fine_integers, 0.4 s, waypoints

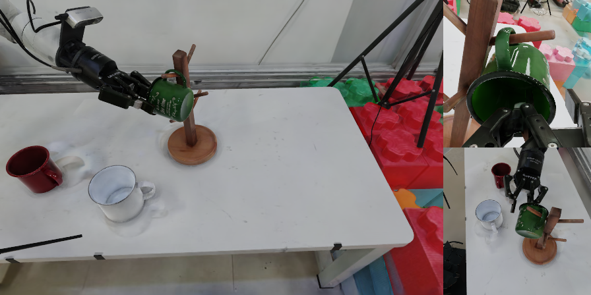R 461 150 236, 14 -91 -38, -90 -28 33, 40. Camera 159 -207 613, 55 34 -76, 51 -86 -1
46061,14998,23582,17904,-10454,8711,4004

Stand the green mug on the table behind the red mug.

46103,14912,23489,17917,-10443,8714,3503
